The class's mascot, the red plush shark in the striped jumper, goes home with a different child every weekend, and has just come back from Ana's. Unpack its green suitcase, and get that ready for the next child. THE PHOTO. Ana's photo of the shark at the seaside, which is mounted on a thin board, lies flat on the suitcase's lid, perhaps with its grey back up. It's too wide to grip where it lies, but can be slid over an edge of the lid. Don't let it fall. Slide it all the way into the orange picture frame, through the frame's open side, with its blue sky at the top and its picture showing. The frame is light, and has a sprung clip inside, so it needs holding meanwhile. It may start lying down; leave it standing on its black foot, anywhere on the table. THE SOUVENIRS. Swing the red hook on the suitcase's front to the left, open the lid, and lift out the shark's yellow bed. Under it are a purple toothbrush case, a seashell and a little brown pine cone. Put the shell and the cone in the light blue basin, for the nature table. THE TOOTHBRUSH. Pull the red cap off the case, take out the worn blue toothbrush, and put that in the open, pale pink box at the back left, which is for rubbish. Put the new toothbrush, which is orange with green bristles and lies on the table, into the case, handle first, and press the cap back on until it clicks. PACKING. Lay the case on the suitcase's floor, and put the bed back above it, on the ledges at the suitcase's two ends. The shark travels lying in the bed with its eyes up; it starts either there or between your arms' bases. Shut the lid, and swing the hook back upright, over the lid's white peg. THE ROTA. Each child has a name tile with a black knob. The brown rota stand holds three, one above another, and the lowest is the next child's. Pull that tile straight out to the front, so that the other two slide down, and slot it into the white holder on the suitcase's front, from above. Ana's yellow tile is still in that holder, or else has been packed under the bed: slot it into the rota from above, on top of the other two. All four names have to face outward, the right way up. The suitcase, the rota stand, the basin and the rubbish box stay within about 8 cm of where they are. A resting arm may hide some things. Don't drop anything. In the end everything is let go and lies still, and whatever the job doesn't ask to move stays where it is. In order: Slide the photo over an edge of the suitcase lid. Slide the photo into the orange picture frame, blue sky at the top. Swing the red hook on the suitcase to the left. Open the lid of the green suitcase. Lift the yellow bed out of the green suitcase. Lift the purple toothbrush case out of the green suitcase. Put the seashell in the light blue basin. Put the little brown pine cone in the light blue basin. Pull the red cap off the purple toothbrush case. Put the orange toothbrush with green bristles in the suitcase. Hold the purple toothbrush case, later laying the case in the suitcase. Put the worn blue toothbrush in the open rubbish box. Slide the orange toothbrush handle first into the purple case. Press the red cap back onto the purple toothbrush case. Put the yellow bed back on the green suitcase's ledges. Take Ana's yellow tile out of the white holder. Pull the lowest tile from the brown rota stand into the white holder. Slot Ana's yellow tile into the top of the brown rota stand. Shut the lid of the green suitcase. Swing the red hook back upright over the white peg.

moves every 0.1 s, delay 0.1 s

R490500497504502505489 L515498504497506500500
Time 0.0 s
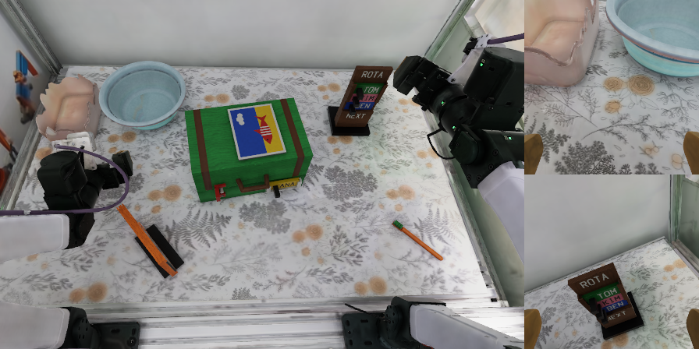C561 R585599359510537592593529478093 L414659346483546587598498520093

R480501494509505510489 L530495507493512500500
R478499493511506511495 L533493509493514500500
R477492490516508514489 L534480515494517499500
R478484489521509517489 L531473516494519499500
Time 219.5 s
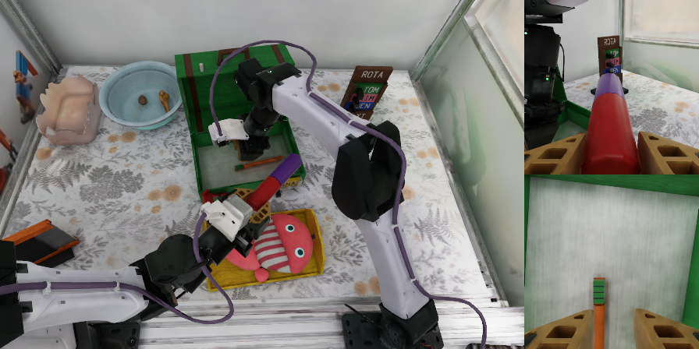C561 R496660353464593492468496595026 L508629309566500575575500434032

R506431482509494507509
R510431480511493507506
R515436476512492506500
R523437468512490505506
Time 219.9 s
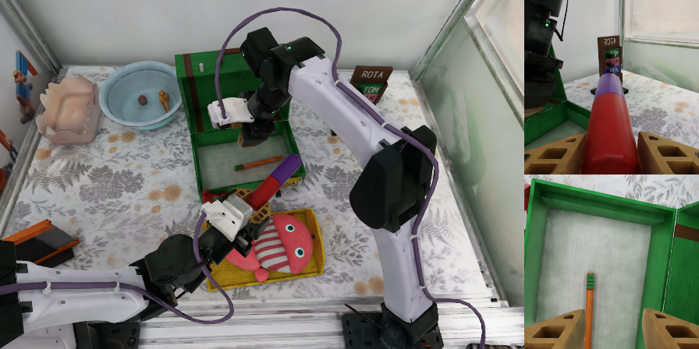C561 R496640351456590501465482592036 L508629309566500575575500434032

R527430464515489505506
R533431460516487505509
R539437456515485504507
R542454457515483503506
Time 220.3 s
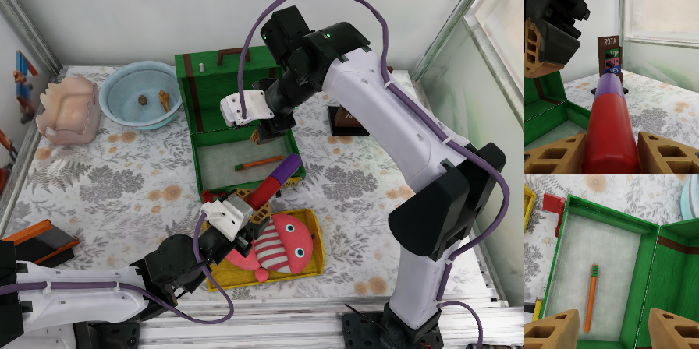C561 R503621343451586509458467585046 L508629309566500575575500434032

R541467460515482502500
R535478467513484501500
R534489471515483501500
R535497473517482501500
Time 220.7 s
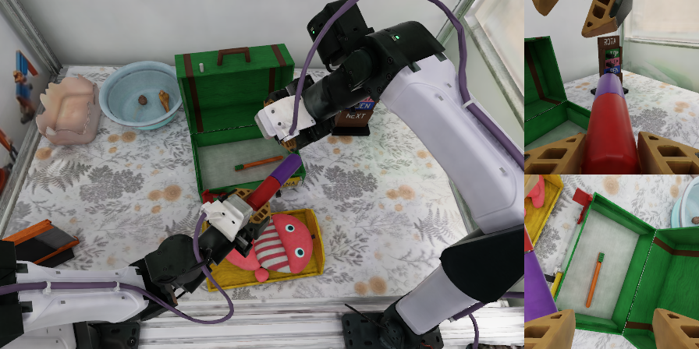C561 R515612334447584513448456573049 L508629309566500575575500434032

R528499479516485502500
R517501487514488502500
R507504492510490501500
R505511492506492500500
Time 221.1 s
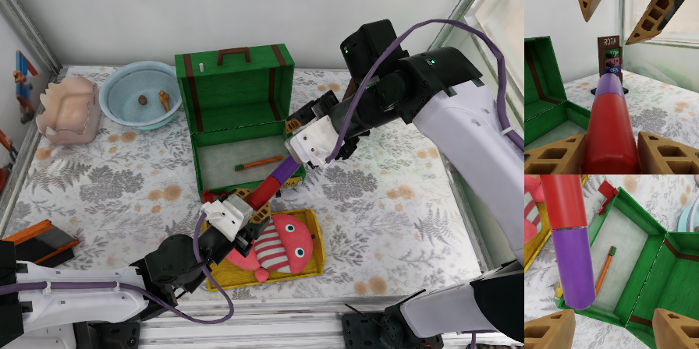C561 R524615328445583513440451563050 L508629309566500575575500434032

R506509493505495500500
R506507493505496500500
R506502493505497500500
R506499493505497500500
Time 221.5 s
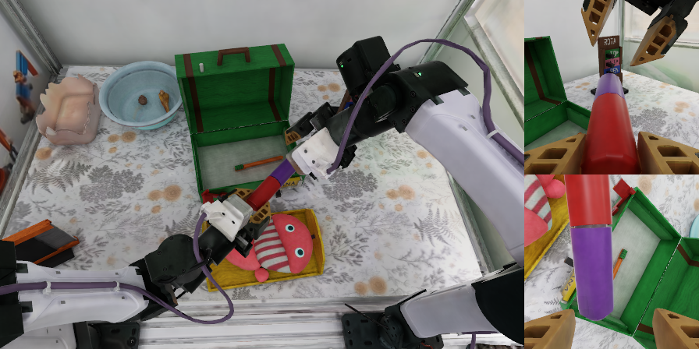C561 R525621327447584510437453561050 L508629309566500575575500434032

R506498494505497501500
R507499493505498500500
R507500492504498500500
R506498492505498501500
